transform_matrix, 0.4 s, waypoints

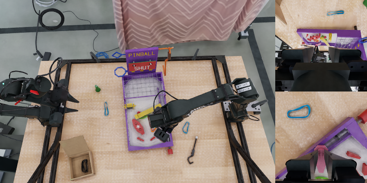R -49 -116 59, 9 1 -100, -81 58 -7, 12. L 0 291 219, -1 -72 -69, 100 -1 -1, 35. Camera -312 22 997, 43 1 -90, -2 -100 -2
right matrix: -0.582 -0.809 0.086 -0.049 -0.811 0.584 0.007 -0.116 -0.056 -0.065 -0.996 0.059; gripper: 0.012
left matrix: 0.004 1.000 -0.012 0.000 0.694 -0.012 -0.720 0.291 -0.720 -0.005 -0.694 0.219; gripper: 0.035

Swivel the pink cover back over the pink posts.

right matrix: -0.923 -0.374 0.086 -0.070 -0.375 0.927 0.008 -0.089 -0.083 -0.025 -0.996 0.058; gripper: 0.011
left gripper: 0.034
